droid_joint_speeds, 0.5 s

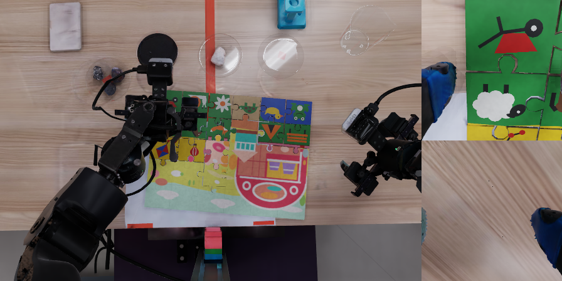R joints 27 71 -67 86 47 23 -27, 226 -266 77, 21 23 -95, 76 -64 1, 66. L joints -26 -13 47 59 -38 28 54, 317 90 18, 26 -2 -97, -6 -100 0, 65. Camera 160 3 848, 11 0 -99, -2 -100 0

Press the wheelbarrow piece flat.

[0.00, 0.00, 0.00, 0.00, 0.00, 0.00, 0.00, 0.30, -0.10, 0.05, -0.01, -0.13, -0.01, -0.10, -0.01, 0.76]
